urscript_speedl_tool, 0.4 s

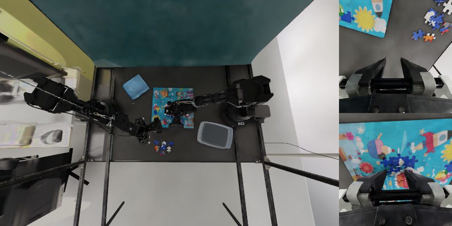R 29 778 153, 0 100 0, -100 0 3, 41. L -167 717 22, 1 100 -1, 28 -1 -96, 35. Camera 807, -2 98 20, 100 2 0

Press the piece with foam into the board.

speedl(in_tool([0.000, 0.001, 0.001, 0.00, 0.00, 0.00]), a=5) # right
rq_move(134) # right
speedl(in_tool([0.001, 0.000, 0.001, 0.00, 0.00, 0.01]), a=5) # left
rq_move(111) # left
